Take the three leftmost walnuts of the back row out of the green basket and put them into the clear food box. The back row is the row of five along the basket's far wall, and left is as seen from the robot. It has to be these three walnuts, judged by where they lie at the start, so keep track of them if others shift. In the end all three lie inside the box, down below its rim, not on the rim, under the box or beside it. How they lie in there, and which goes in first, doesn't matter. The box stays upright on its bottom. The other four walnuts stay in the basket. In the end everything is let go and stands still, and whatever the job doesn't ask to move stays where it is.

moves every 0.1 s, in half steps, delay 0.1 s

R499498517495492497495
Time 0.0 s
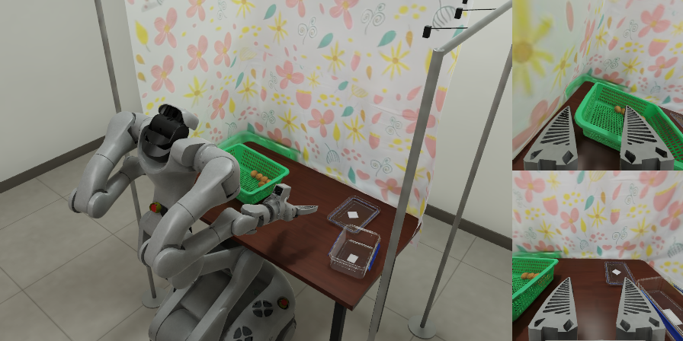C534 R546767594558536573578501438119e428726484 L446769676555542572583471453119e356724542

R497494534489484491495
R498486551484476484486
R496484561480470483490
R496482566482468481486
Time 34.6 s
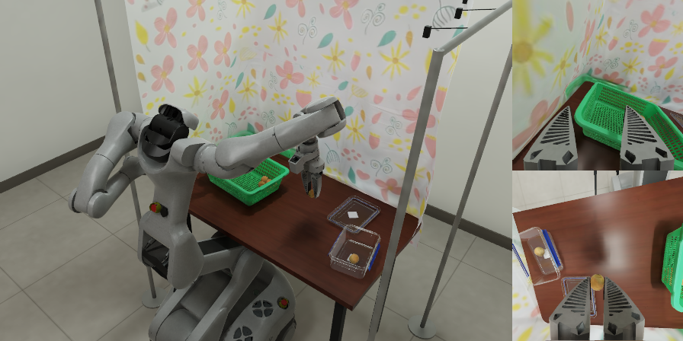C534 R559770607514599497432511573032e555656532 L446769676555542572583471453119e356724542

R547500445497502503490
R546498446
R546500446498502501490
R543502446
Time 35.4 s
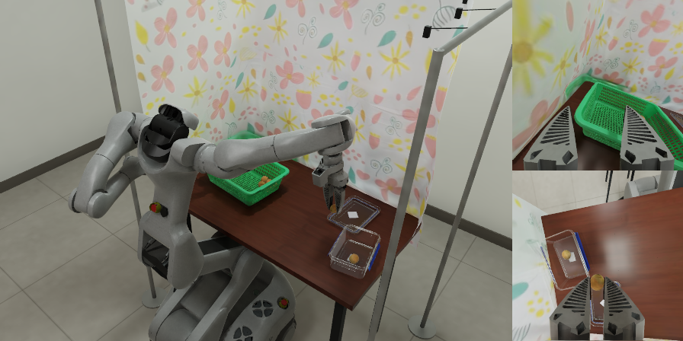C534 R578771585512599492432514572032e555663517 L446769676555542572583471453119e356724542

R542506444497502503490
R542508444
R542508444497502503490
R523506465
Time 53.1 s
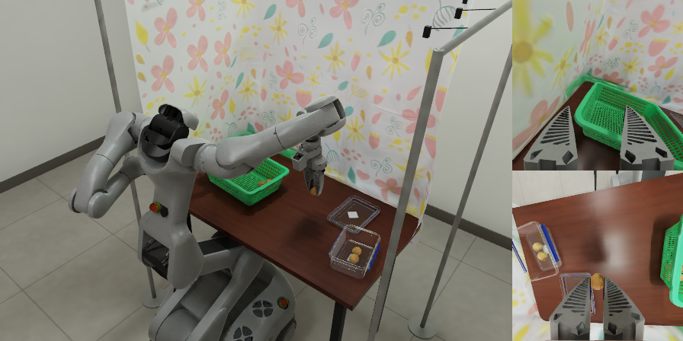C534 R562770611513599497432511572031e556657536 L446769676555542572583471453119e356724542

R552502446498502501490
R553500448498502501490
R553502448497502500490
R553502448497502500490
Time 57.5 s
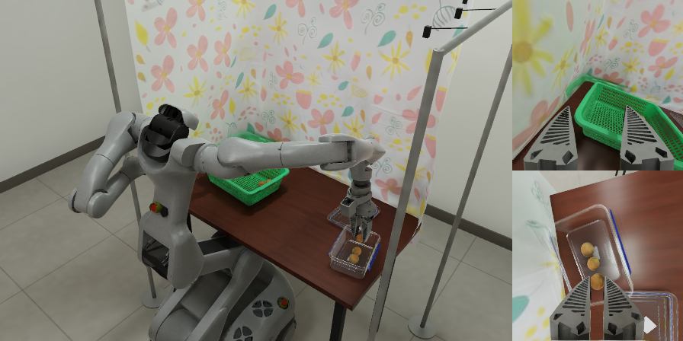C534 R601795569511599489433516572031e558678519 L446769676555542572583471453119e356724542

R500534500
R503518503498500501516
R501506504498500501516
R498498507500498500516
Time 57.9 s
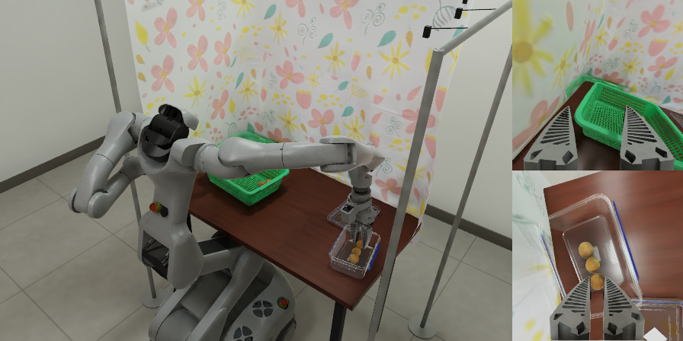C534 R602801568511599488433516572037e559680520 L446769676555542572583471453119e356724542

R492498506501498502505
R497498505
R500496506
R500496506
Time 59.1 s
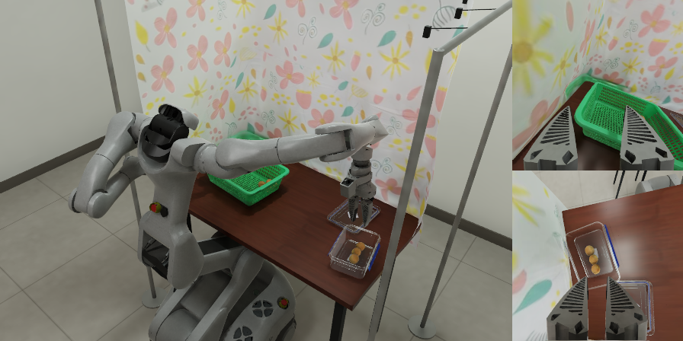C534 R598772572510599488432515572045e557668518 L446769676555542572583471453119e356724542

R498464504
R500484503
R497496500
R497496500
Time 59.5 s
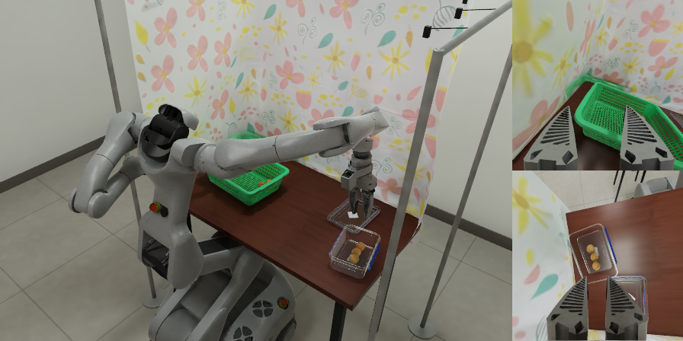C534 R598766573511599489432516572045e556665519 L446769676555542572583471453119e356724542

R497496500
R497496500
R496498501
R496498501
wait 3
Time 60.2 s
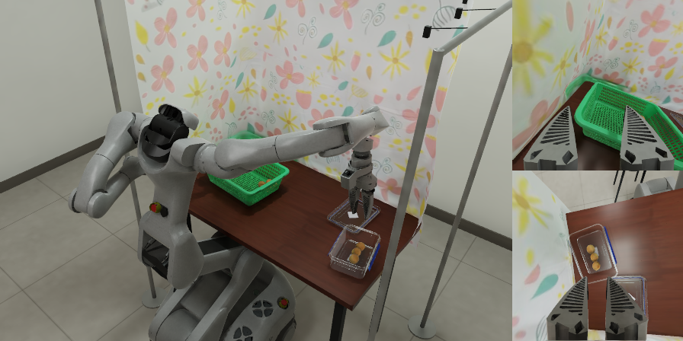C534 R598766573510599489432515572045e556665519 L446769676555542572583471453119e356724542

hold
hold
hold
hold
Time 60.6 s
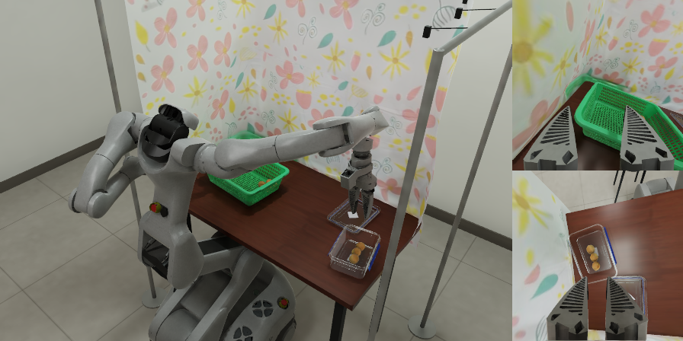C534 R598766573510599489432515572045e556664519 L446769676555542572583471453119e356724542

hold
hold
hold
hold
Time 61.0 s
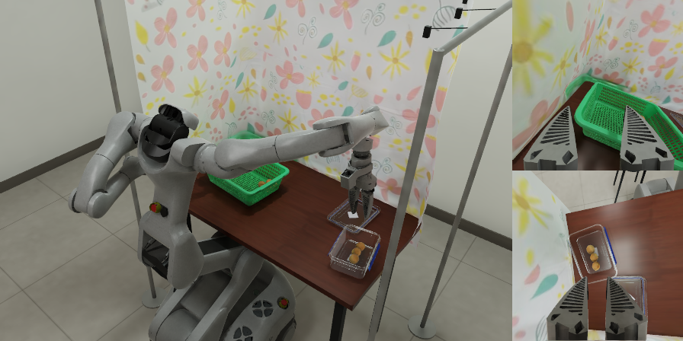C534 R598766573510599489432515572045e556664519 L446769676555542572583471453119e356724542

hold
hold
hold
hold
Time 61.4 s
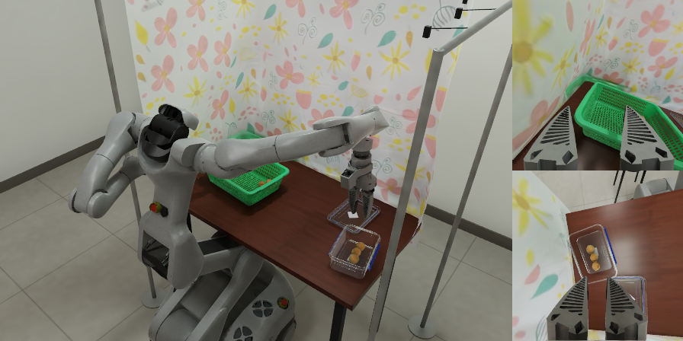C534 R598766573510599489432515572045e556664519 L446769676555542572583471453119e356724542

done
